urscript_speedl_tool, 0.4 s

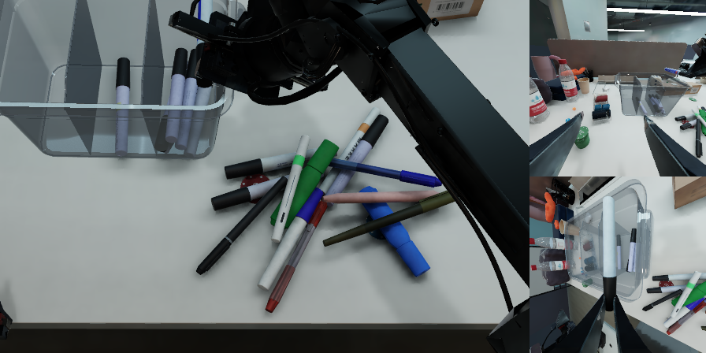R -44 644 430, -57 77 30, 80 60 0, 14. L -294 669 256, 3 1 100, 100 0 -3, 88. Camera 847, 1 90 44, 100 -2 0

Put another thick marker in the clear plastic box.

speedl(in_tool([0.005, -0.014, 0.034, 0.02, 0.02, 0.02]), a=5) # right
rq_move(255) # right
speedl(in_tool([0.000, 0.000, 0.000, 0.00, 0.00, 0.00]), a=5) # left
rq_move(0) # left
